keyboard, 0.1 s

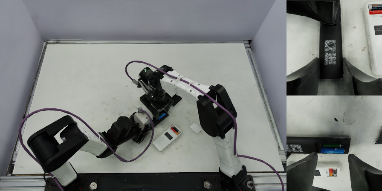R 76 907 458, -3 100 4, 77 0 64, 52. L 5 928 391, 69 45 56, 63 0 -78, 40. Camera 947, 0 86 51, 100 0 0

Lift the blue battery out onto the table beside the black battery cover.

R> f2 L> x20
